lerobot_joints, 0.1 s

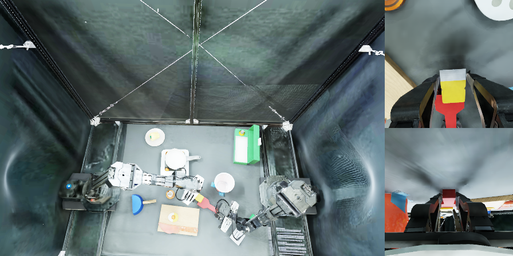R joints 38 14 52 -88 44 149, -79 -134 12, 37 64 -68, -86 52 1, 22. L joints 1 34 -7 0 63 -149, -2 -21 28, 0 -1 -100, 85 -52 0, 35. Camera -206 16 1263, 43 -2 -90, 2 -100 3
{"right_j1.pos": 38.3, "right_j2.pos": 13.9, "right_j3.pos": 51.8, "right_j4.pos": -88.4, "right_j5.pos": 43.7, "right_j6.pos": 149.0, "right_grip.pos": 36, "left_j1.pos": 0.6, "left_j2.pos": 33.6, "left_j3.pos": -7.1, "left_j4.pos": 0.3, "left_j5.pos": 63.0, "left_j6.pos": -149.4, "left_grip.pos": 58}

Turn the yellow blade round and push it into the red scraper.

{"right_j1.pos": 38.3, "right_j2.pos": 13.9, "right_j3.pos": 51.8, "right_j4.pos": -88.4, "right_j5.pos": 43.7, "right_j6.pos": 149.0, "right_grip.pos": 0, "left_j1.pos": 0.1, "left_j2.pos": 34.6, "left_j3.pos": -7.4, "left_j4.pos": 0.2, "left_j5.pos": 63.3, "left_j6.pos": -149.8, "left_grip.pos": 0}
